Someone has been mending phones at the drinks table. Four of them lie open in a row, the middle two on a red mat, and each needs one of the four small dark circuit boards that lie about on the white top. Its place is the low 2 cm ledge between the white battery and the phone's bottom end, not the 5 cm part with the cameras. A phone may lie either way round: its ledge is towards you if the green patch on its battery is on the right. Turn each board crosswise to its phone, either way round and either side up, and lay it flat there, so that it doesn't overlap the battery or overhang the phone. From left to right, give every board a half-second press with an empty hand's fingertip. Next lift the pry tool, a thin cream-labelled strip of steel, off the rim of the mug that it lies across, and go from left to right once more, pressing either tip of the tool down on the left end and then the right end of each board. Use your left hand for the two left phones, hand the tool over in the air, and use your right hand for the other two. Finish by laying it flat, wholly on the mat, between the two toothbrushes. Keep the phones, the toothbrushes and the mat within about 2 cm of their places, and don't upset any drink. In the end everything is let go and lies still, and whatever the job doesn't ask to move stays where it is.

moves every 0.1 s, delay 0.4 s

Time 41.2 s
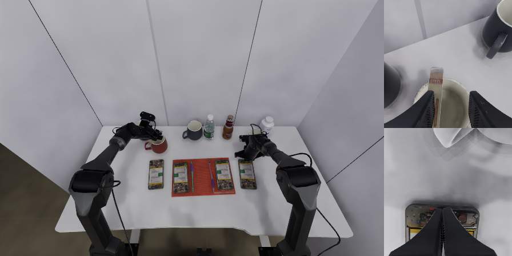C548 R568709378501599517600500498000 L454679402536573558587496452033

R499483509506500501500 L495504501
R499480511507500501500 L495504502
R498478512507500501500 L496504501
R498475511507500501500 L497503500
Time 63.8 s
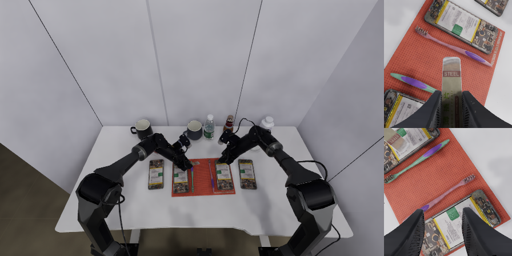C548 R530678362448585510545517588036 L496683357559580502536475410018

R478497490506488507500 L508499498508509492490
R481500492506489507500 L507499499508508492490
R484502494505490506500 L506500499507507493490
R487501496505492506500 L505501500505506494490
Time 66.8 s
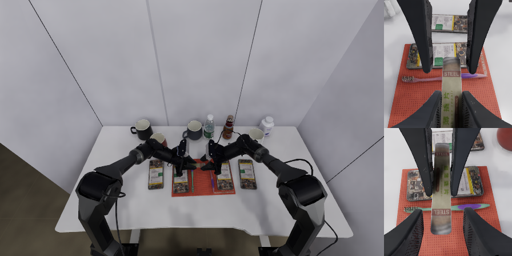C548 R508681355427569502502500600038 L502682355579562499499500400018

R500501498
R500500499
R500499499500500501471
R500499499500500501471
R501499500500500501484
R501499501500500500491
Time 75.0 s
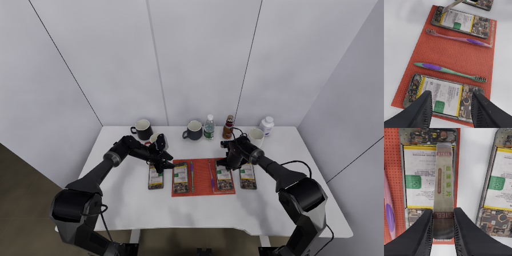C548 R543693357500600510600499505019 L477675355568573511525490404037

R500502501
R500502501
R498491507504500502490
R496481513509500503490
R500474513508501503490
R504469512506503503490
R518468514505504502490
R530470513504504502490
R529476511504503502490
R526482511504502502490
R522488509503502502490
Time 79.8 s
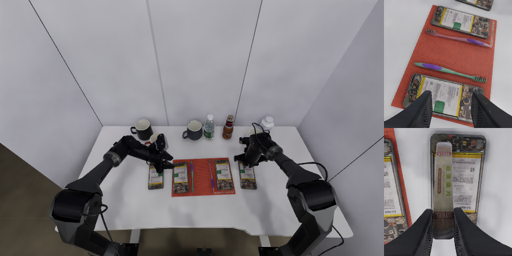C548 R563693360500600507600500495019 L477675355568573511525490404037

R507484509507500501490
R521488507505500500490
R534492505504500500490
R529494503503499500490
R516496502
R504497502502498500490
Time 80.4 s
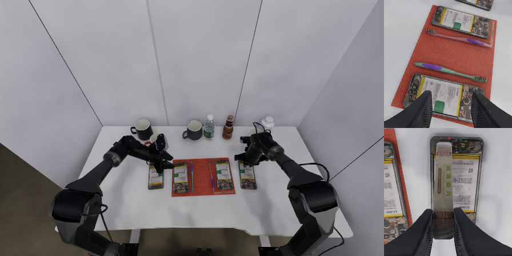C548 R564691360500600509600500494019 L477675355568573511525490404037

R500498502
R499498502502499500490
R499500501501499500490
R499501501501499500490
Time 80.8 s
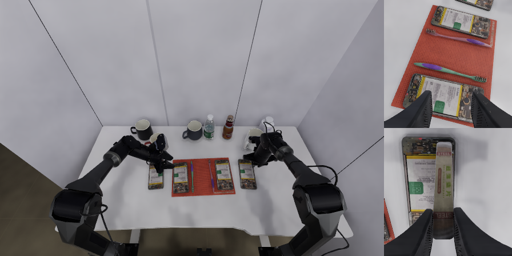C548 R572691359501600509600500493019 L477675355568573511525490404037

R500505498499499500490
R500509496497499500490
R500507498
R499504500
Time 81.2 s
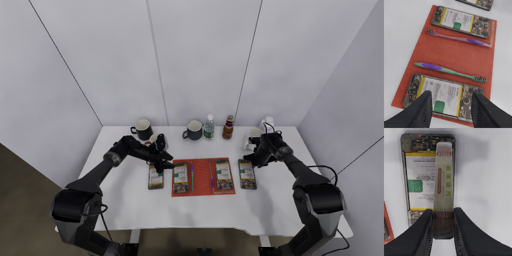C548 R572692359501600508600499493019 L477675355568573511525490404037

R499504500
R499504500
R499504500
R499504500
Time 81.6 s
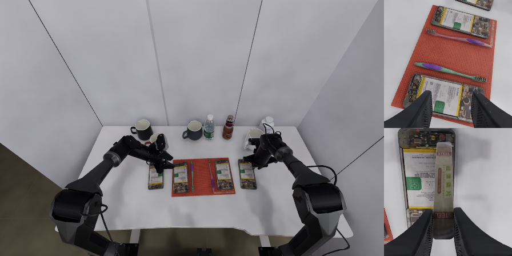C548 R572693358501600506600499493019 L477675355568573511525490404037

R500503500
R500503500
R499493507504499501490
R498482514509499501490
R484479510512499501490
R471475505515499501490
R470475502515500501490
R468481499515500501490
R466487498514500500490
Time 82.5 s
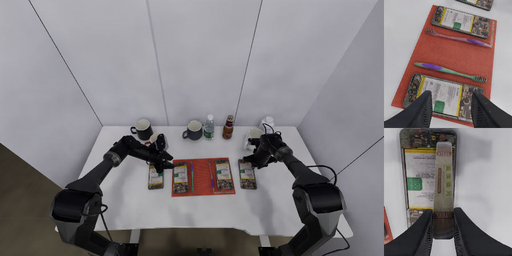C548 R572693358501600507600500495019 L477675355568573511525490404037

R463490497515500500490
R473488500513500501490
R473489500513501502490
R468490500514500502490
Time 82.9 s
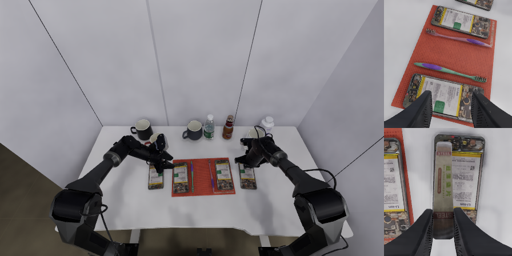C548 R561690357500599517600501498019 L477675355568573511525490404037

R461492498515500502490
R471490501513500502490
R471491501513501502490
R467494500513500502490
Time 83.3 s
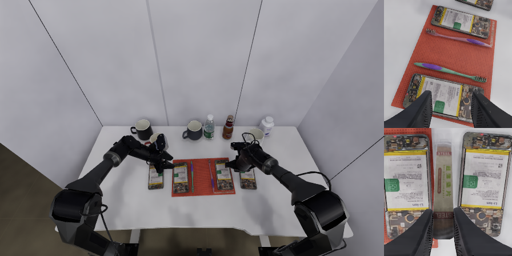C548 R550691355500597525600500499019 L477675355568573511525490404037

R460496498514500502490
R470495500511500502490
R470496500511500503490
R466498498512499503490
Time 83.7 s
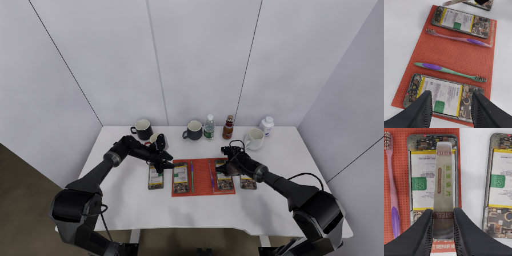C548 R540693353501594534600499500019 L477675355568573511525490404037

R462499497513499503490
R468496499511499503490
R473496501510499504490
R477496502509499504490
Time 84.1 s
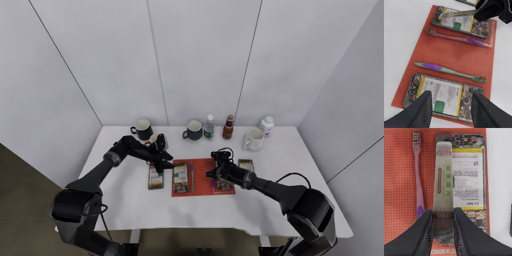C548 R529695351502591542600498501019 L477675355568573511525490404037

R478495502509500504490
R480495502508499504490
R482493502507499504490
R485492503506499503490
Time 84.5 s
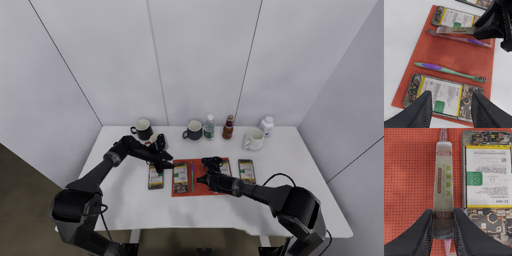C548 R520699349502587550600496502019 L477675355568573511525490404037

R486492503506499503490
R486491504506500504490
R485490504506500504490
R485489504506500504490
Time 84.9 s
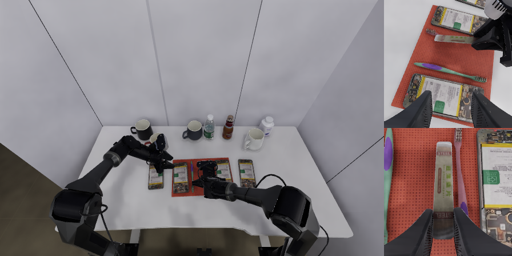C548 R516701348502584554600496502019 L477675355568573511525490404037

R488487505505499504490
R491485506504499504490
R493485507504500504490
R493485507504500504490
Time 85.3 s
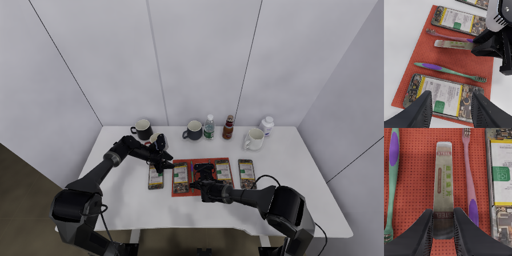C548 R513703347502583556600496503019 L477675355568573511525490404037

R493485507504500504490
R493485506504500504490
R495487505503500504490
R496490503502500503490
R498493502
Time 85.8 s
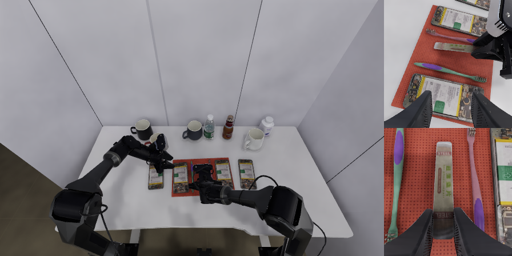C548 R512704347502583556600496503019 L477675355568573511525490404037

R498496501
hold
hold
hold
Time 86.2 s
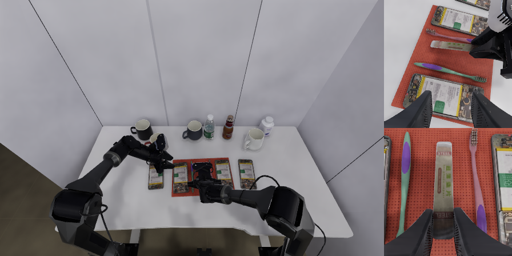C548 R511701348500581558600498503019 L477675355568573511525490404037

hold
R499510499
R499519498
R500521497
R501521496
R502515496
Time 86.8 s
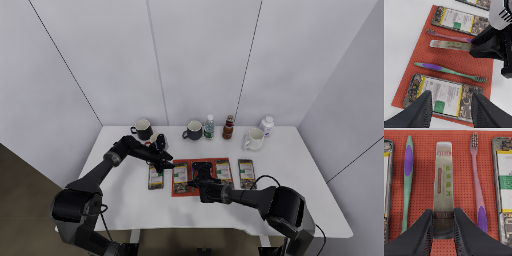C548 R510700349499581559600499503019 L477675355568573511525490404037

R503510497
R503509497
R503509497
R503509497
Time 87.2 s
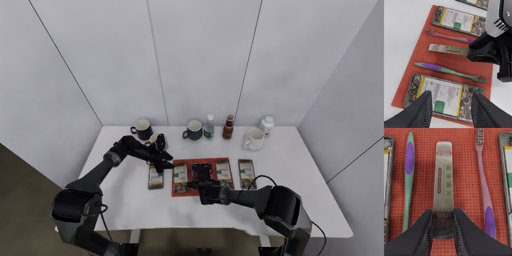C548 R509703349497580560600501503019 L477675355568573511525490404037

R503508497
R503507497499499498516
R502504498500499499516
R501494499500499499511
R500484499
